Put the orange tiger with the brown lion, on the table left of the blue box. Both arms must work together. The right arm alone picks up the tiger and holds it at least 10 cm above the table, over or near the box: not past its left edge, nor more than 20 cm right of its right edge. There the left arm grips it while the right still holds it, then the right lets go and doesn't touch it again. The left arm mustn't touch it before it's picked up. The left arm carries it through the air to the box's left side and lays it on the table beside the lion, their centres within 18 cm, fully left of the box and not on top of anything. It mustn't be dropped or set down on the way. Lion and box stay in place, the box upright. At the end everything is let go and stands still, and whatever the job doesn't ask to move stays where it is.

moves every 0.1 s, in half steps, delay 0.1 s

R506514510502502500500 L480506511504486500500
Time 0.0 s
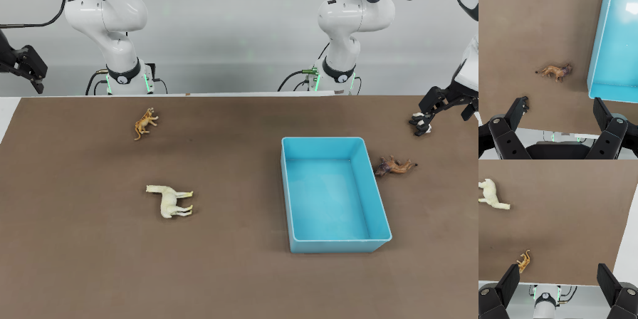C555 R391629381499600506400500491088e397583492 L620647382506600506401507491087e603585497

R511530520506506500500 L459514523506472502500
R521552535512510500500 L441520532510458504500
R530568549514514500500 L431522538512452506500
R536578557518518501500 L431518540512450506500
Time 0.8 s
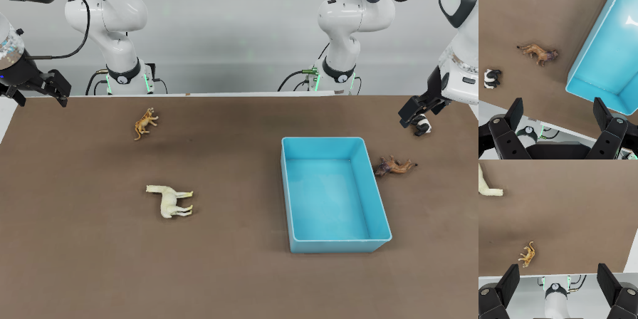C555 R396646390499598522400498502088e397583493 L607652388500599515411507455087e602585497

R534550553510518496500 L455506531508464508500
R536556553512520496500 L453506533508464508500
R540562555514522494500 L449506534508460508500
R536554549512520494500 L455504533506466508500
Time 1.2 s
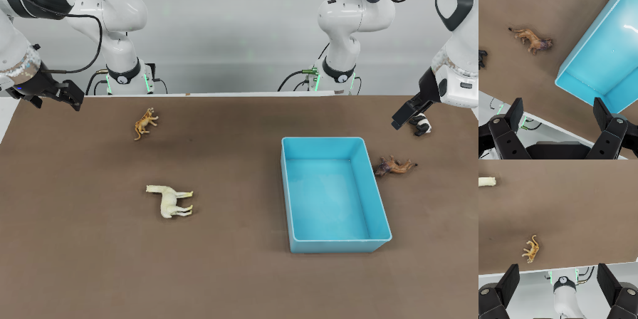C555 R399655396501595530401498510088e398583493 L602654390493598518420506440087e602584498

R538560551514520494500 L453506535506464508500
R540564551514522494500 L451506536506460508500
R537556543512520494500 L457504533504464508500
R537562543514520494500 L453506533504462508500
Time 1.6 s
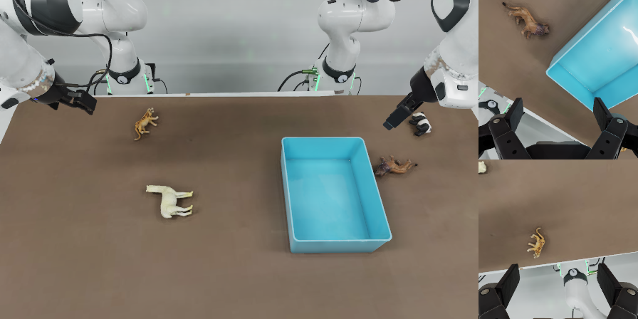C555 R403664403506592539402498519088e398583493 L596656393487597520432506427087e602584499

R539568545516522493500 L451506530502460510500
R537560537512520492500 L455506525500466508500
R537566537514522492500 L453508525500464510500
R537572539516524493500 L451510526500460510500
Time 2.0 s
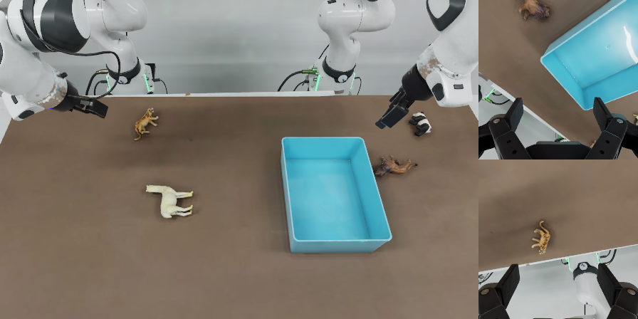C555 R407673410511588546404498526088e398583492 L591657396480596519445506416087e602583502

R533562533514522492500 L455508525500464510500
R531568535514522490500 L453508527500462510500
R531572537514524490500 L449508526500458510500
R527560531512522492500 L455506523500464508500
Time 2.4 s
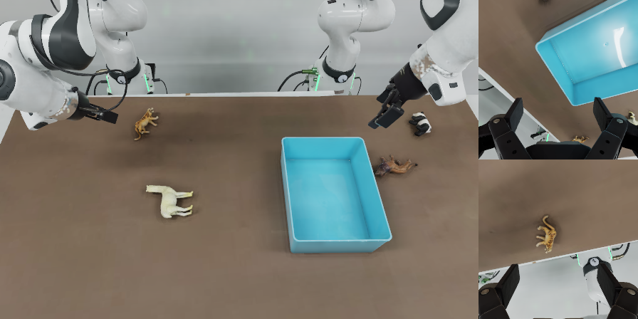C555 R411682415518583552406499534088e398583490 L585659398473595516462505408087e601583506

R527566533512522490500 L451508524498462510500
R531570535514524490500 L447510524498458510500
R527562529512522490500 L453508523498464510500
R525562529510520492500 L453510525498464510500
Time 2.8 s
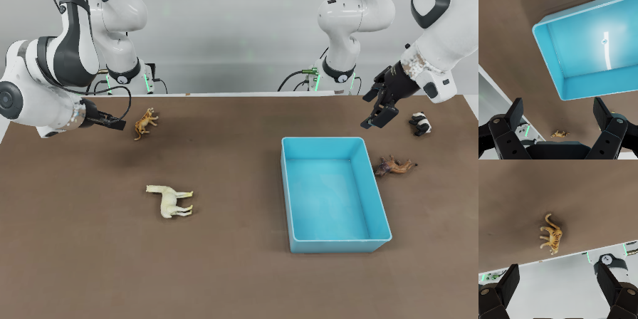C555 R414692421525578557409499542088e398584487 L579661400467594511478504402087e601582511

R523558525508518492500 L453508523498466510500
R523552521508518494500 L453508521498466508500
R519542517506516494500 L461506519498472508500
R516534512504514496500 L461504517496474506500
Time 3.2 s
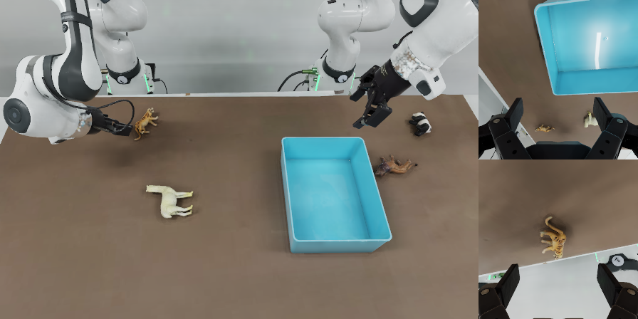C555 R417700424530574560411499546088e398585484 L574663402463593506493504400087e600582516

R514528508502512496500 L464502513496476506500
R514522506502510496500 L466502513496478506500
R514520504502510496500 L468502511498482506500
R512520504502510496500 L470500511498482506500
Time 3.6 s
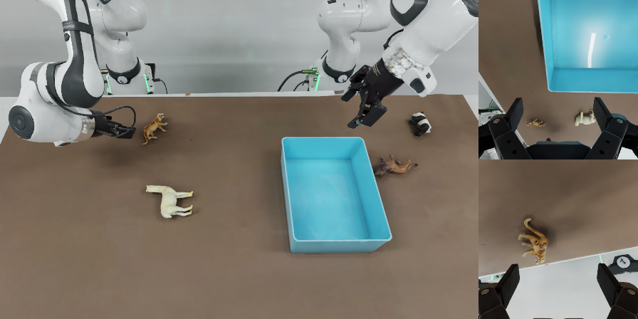C555 R418703426532573561412499548088e398586482 L570664402461592502502503400087e599582519

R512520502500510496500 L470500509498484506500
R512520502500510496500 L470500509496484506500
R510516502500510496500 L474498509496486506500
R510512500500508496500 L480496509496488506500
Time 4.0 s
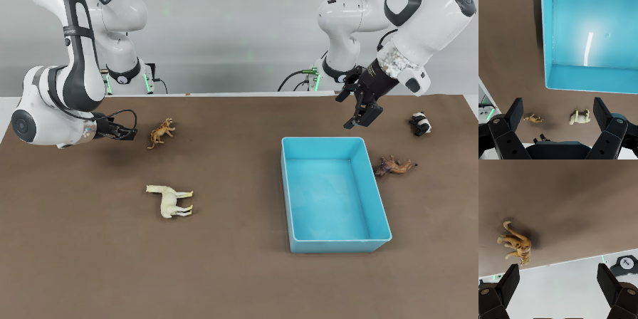C555 R418706427534572561413499550088e398586481 L568665402459591500508503400087e599582521

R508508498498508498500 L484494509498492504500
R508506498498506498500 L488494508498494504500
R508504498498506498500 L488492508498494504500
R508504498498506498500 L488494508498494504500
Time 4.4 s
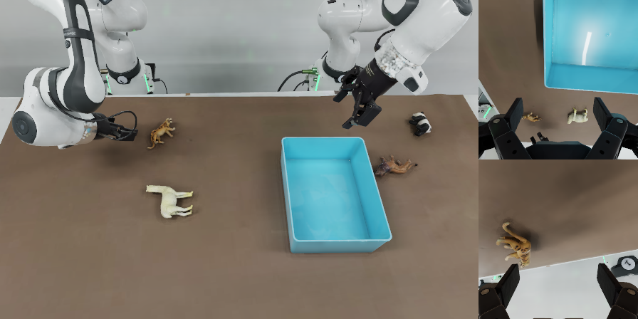C555 R419706427534572561414499550088e397586481 L567665403459591499509503400087e599582522

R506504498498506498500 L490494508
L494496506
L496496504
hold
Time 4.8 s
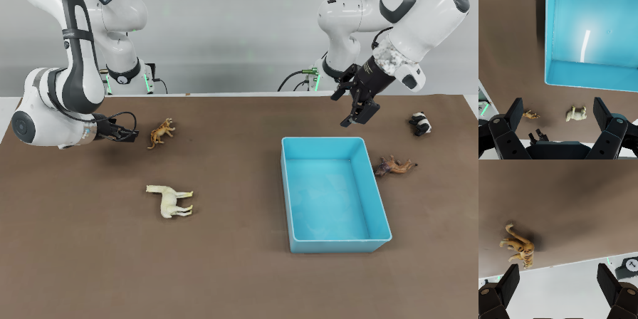C555 R419707427536572559415500552088e397586481 L566664404458591497512502401087e599582524

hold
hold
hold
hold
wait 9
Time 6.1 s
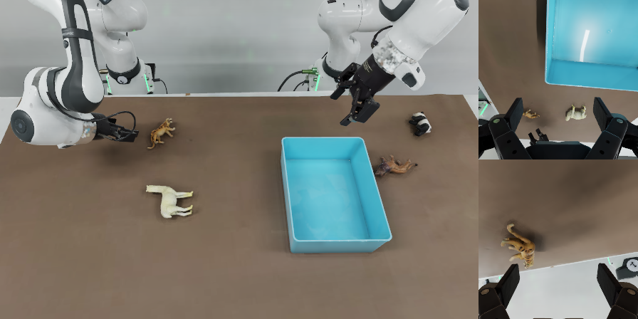C555 R419707426537572559415500553088e397586481 L566664404458591497512502401087e599583524

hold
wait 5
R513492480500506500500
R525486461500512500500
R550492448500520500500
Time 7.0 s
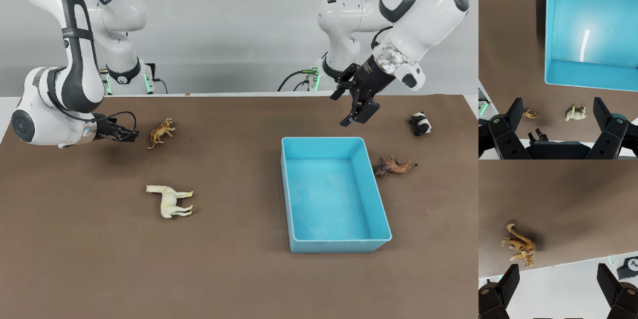C555 R421706426538572558416500555088e398586481 L566664403458591497512502401087e599583524

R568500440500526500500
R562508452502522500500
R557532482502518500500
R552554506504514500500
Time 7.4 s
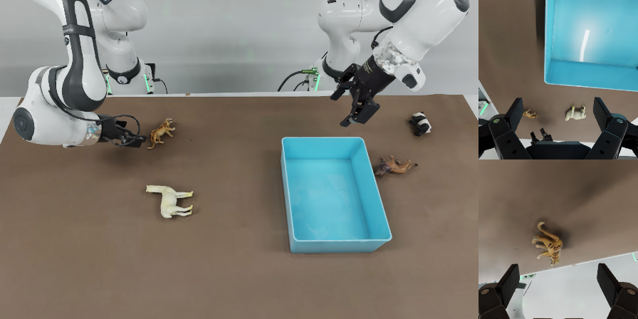C555 R430705420545572552424501565088e399586481 L566664403458590497512502401087e599582524

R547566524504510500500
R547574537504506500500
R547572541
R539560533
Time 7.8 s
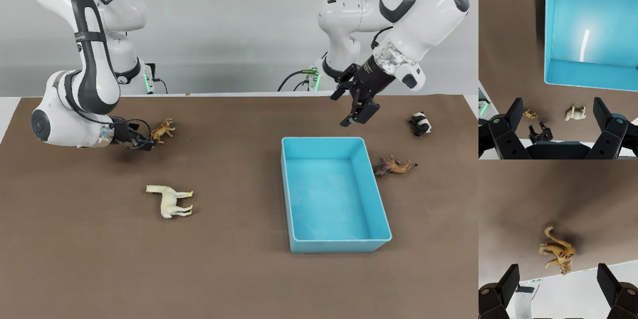C555 R437713425547572550427500568088e400586481 L566664403458590497512502401087e599582524

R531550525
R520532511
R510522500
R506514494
